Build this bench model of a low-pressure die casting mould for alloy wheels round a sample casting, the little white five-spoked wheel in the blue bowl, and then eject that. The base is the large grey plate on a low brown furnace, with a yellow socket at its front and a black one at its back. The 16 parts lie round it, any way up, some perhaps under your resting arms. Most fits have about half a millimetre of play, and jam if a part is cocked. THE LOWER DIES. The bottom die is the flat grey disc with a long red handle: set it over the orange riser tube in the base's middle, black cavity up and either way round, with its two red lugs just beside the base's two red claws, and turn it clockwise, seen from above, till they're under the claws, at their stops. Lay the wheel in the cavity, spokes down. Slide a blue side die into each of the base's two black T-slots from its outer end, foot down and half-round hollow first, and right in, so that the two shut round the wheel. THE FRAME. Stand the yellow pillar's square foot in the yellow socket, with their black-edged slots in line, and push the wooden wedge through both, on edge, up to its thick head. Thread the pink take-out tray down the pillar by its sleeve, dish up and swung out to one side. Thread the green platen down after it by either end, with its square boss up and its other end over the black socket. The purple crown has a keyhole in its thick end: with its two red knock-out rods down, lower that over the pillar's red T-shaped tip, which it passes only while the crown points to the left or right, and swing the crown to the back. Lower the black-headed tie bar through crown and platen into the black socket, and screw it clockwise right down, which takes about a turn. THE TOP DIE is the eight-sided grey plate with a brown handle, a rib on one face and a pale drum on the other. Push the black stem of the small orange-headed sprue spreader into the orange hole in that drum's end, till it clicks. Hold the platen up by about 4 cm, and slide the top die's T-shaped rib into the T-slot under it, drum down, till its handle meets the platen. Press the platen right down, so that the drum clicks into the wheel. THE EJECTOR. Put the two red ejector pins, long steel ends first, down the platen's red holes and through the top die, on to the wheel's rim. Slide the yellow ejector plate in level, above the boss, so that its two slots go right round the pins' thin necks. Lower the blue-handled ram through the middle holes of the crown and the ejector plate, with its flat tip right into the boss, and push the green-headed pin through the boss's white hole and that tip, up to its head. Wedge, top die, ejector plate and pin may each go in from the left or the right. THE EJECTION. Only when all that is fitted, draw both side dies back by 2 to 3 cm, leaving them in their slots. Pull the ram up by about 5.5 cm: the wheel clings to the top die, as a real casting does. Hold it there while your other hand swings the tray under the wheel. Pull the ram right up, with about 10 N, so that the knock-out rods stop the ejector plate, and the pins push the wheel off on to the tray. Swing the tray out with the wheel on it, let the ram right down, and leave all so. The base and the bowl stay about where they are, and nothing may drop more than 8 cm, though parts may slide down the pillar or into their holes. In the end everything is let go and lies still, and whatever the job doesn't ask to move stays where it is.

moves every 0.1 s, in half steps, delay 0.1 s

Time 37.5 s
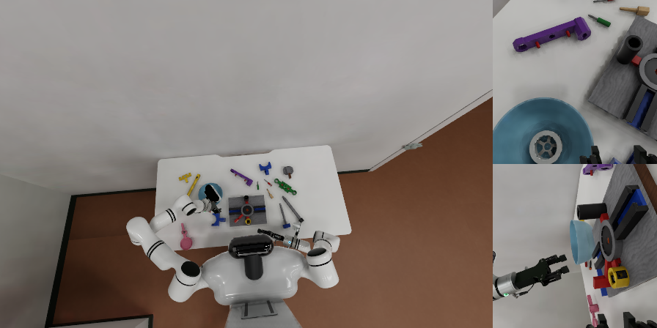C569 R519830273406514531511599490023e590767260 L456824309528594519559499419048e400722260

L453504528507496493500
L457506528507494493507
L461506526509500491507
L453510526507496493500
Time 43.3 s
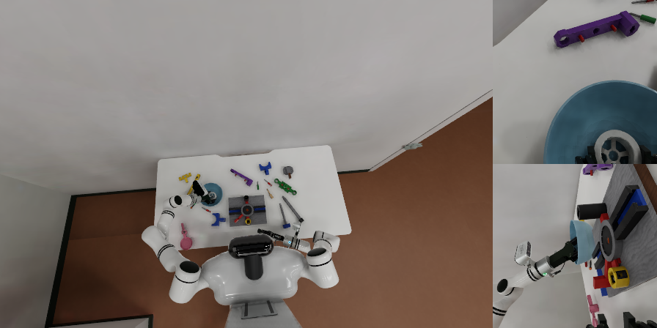C569 R519830273406514531511599490023e590767260 L447844327541586529559499419053e408746256

L498448500
L498446498
L500444496
L507448487500510502490
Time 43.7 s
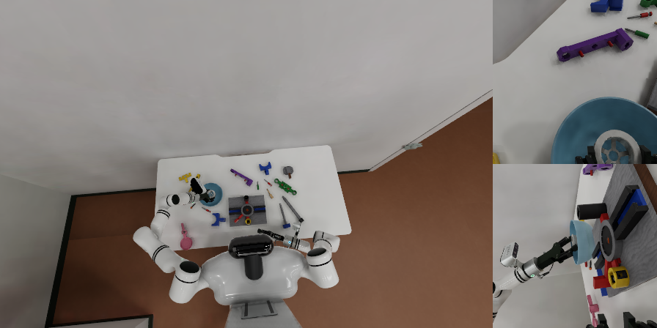C569 R519830273406514531511599490023e590767260 L447832327541586529559499419053e403739255

L516452475500518502490e485480490
L536462465500522502490e489488491
L546472456500526500490
L533484467500520500490
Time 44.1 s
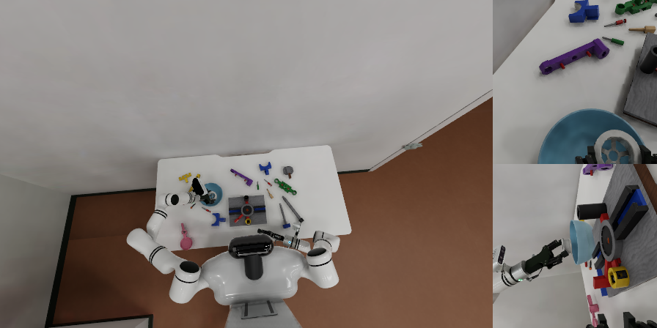C569 R519830273406514531511599490023e590767260 L453824320544587523546500411053e400735254

L539492474500516502490
L557496473500518502490
L569492473502520500490
L571498477502518498490
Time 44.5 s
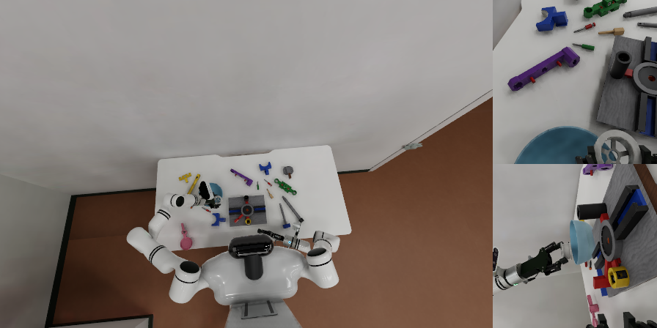C569 R519830273406514531511599490023e590767260 L462823314545587517535500406053e401734256

L573502477500518498490
L574502479500516500490
L574504483500514500490e528524523
L576506483502516498490e532528521
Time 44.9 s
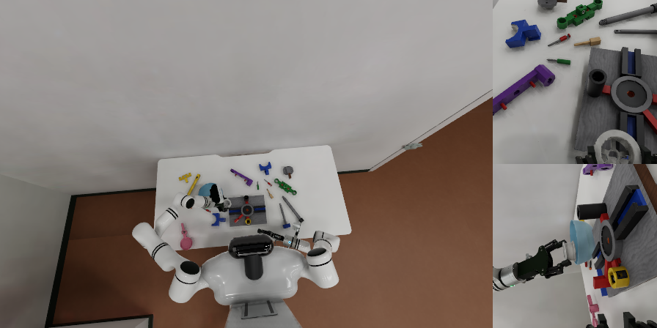C569 R519830273406514531511599490023e590767260 L476824310547588512525500403053e405736260

L576506483500514498490
L576506485500512498490
L574508487502512498490
L563508488500512498490
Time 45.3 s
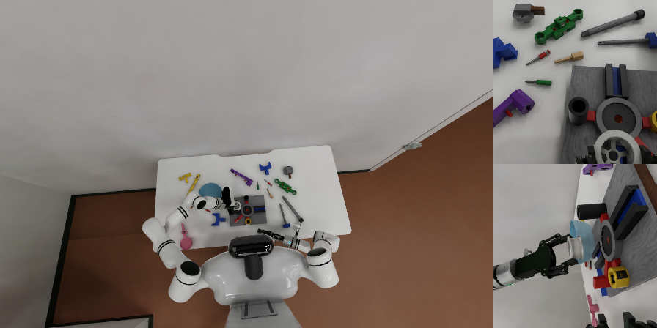C569 R519830273406514531511599490023e590767260 L490826307548587509517500401053e411740265

L545504492500508498490
L535504493500506500490
L533506493
L531504495500504500490
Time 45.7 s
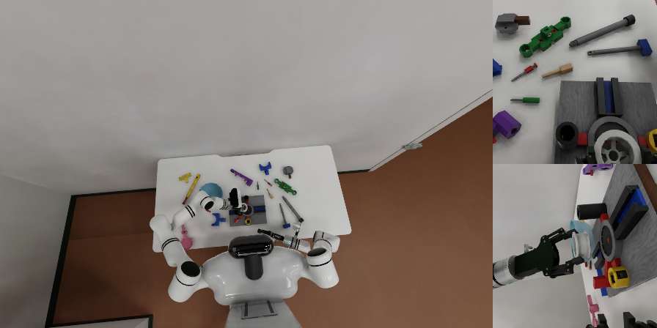C569 R519830273406514531511599490023e590767260 L498828306549587506513500401053e416743268

L524504496502504498490
L520504498502504498490e514512501
L514502497
L508506499
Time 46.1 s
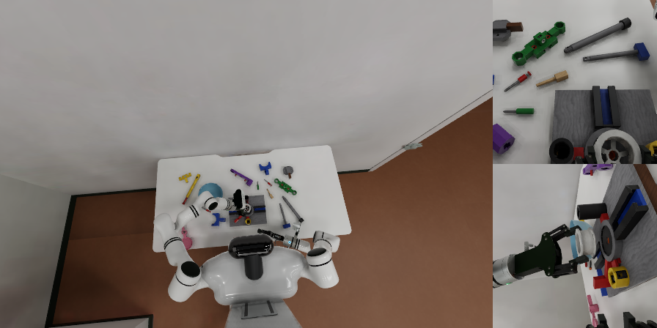C569 R519830273406514531511599490023e590767260 L502828305550587506510501401053e419744269

L506512501
L506514499
L504514496
L502508498
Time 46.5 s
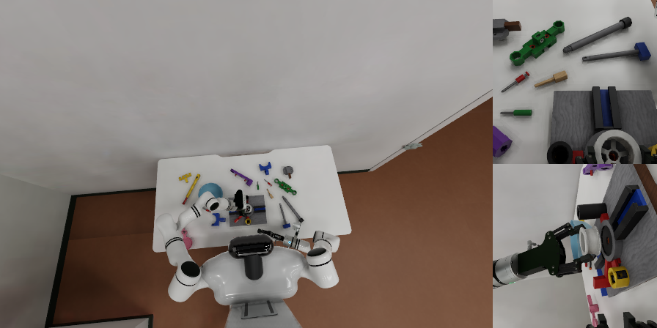C569 R519830273406514531511599490023e590767260 L503831305550587506510501401053e420745269

hold
hold
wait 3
L500506500498502500490
L498512498
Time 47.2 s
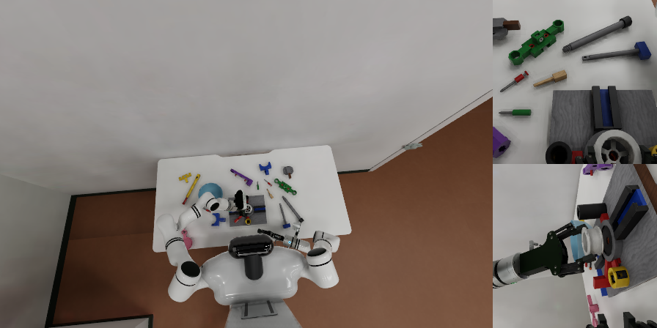C569 R519830273406514531511599490023e590767260 L503832305550587505509501400053e421746268

L498514500
L500508498
L500510498
L500512500
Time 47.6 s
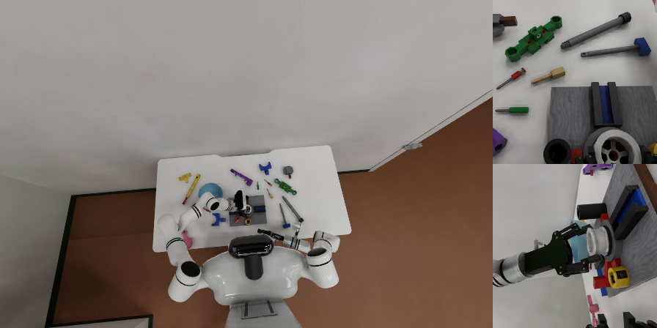C569 R519830273406514531511599490023e590767260 L503834305550587505509500400053e421747268

L500512500
L502504500
hold
hold
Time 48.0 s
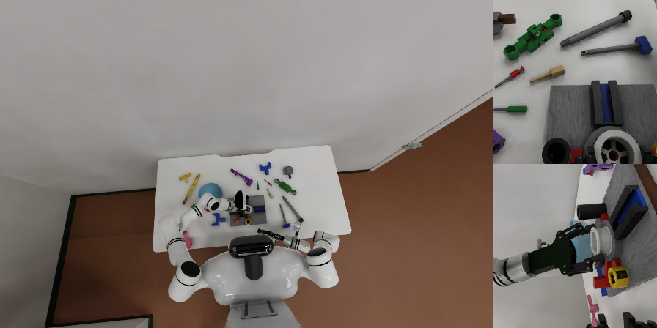C569 R519830273406514531511599490023e590767260 L503835304550587505509500400053e422748268

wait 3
L500500500500500500514
L500500500500500500505
L500500500500500500505
hold
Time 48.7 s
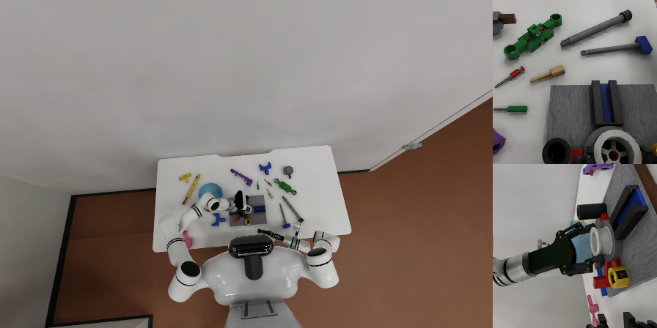C569 R519830273406514531511599490023e591767261 L503835305550587505509500400057e422748268

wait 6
R505498515505502492500 L492488499
R507494527508504485500 L486476499
R517490552511506475500 L478464500
R522488566515506469500 L474460497
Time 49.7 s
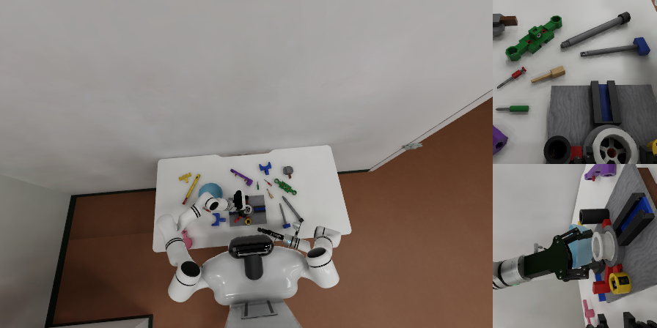C569 R520829277409522534521598495023e592761269 L501831304550587504509500400057e419746268

R523488575515506465500 L476464498
R523488573515506465500 L482472498
R523488573513506465500 L490484499
R523492573513504465500 L496494500
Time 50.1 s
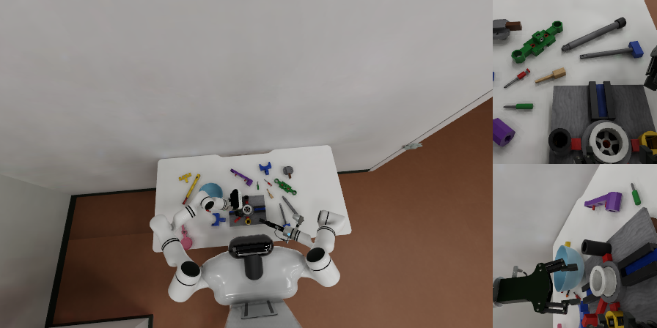C569 R524827291418539541545589504023e593748283 L497826304550587505509500400057e416742267

R523494573514502463505
R523496573514502463505
R521496570512502463505
R521498570512502463500
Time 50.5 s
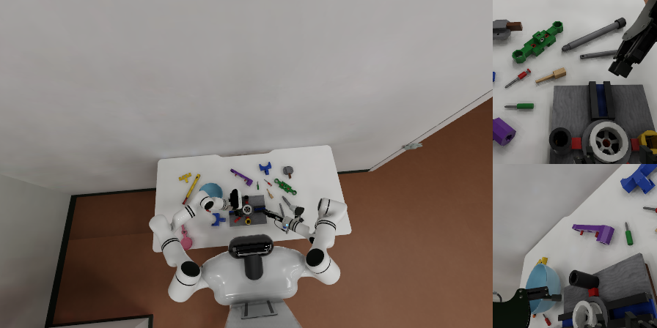C569 R529826305431556546567573511028e589735293 L497826304550587505509500400057e415742267

R519498570509500465500
R519498570507498465500
R517498570508496463500
R517498570508496463500
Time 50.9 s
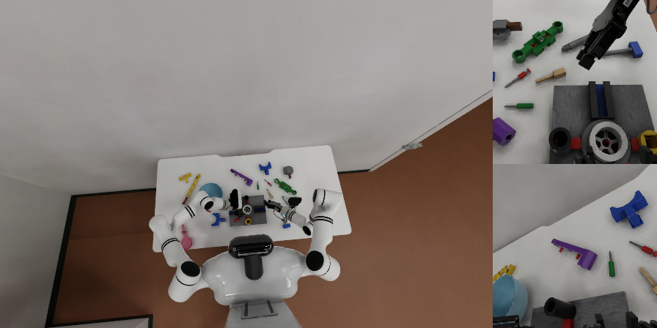C569 R533827319448569549584552516029e579722300 L497826304550587505509500400057e415742267

R515500568508496463500
R514504566506496462500
R512508563504494464500
R510508557503492468500
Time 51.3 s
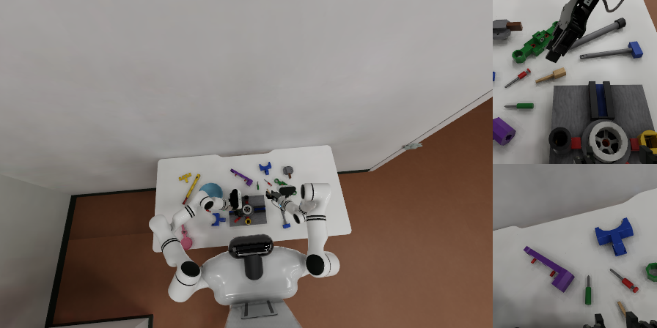C569 R537828332467579551594527520029e565711302 L497826304550587505509500400057e415742267

R506506539500494478505
R505506529500496482506
R507508529500496482500
R503506526500496484500
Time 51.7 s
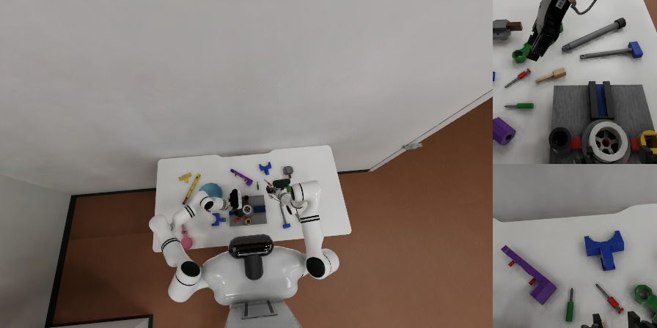C569 R539830340477583550597512523035e555707300 L497826304550587505509500400057e415742267

R504504520499498488500
R502504516501498490500
R501504510501498494500
R501504508501498494500
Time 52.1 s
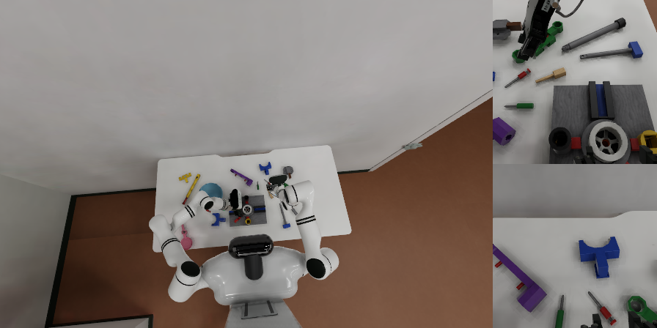C569 R540830343483585550597506524035e549707299 L497826304550587505509500400057e415742267

R503504510501498492500
R503504512499498492500
R503504512499498492500
R503500508
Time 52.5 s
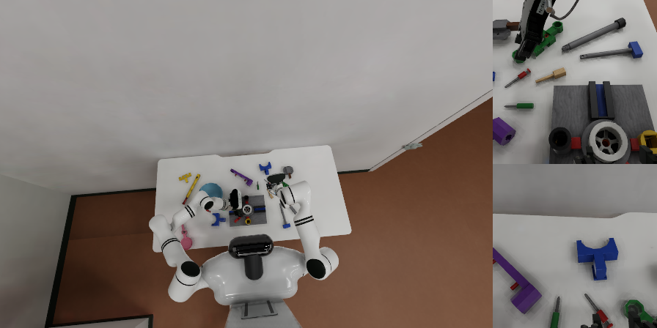C569 R541831346486586550597501525035e547707298 L497826304550587505509500400057e415742267

hold
hold
hold
R496508516
R491516533
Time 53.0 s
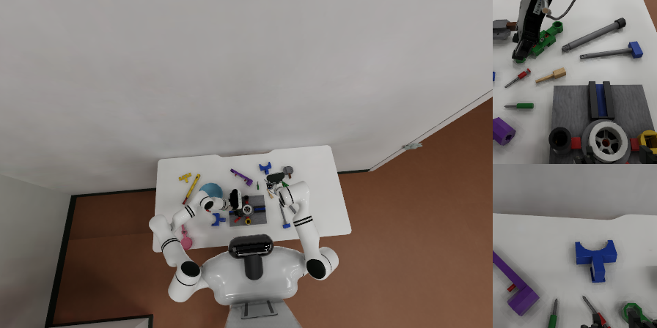C569 R541831347487586550597500525035e546708298 L497826304550587505509500400057e415742267

R487524547
R485530549
R487532551
R488530545
